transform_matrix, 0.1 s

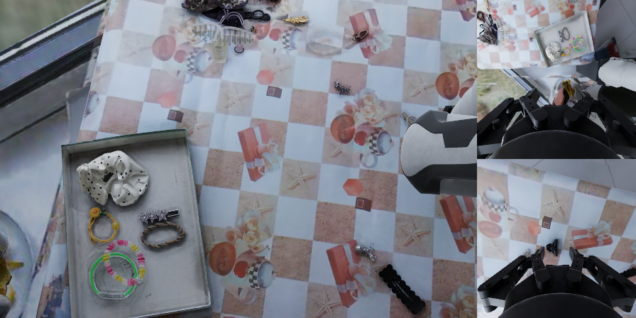R 459 -360 34, -1 0 -100, -98 -21 1, 56. L 335 300 328, 3 1 -100, -100 4 -2, 85. Camera 86 -73 952, 34 5 -94, 14 -99 0
right matrix: 0.206 -0.978 -0.009 0.459 -0.978 -0.206 -0.003 -0.360 0.002 0.009 -1.000 0.034; gripper: 0.056
left matrix: -0.036 -0.999 0.025 0.335 -0.999 0.037 0.014 0.300 -0.015 -0.025 -1.000 0.328; gripper: 0.085

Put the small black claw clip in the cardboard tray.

right matrix: 0.210 -0.978 -0.007 0.469 -0.978 -0.210 0.000 -0.363 -0.002 0.006 -1.000 0.023; gripper: 0.057
